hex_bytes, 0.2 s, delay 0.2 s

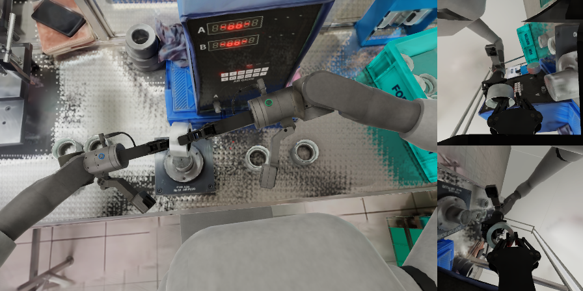R -66 487 148, -95 16 -28, -7 -95 -32, 12. L -77 544 167, 96 -15 23, 6 94 35, 18. Camera 756, 0 96 27, 100 0 0

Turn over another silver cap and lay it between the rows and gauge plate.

800800800800800800A878067F97FF802807802FFF
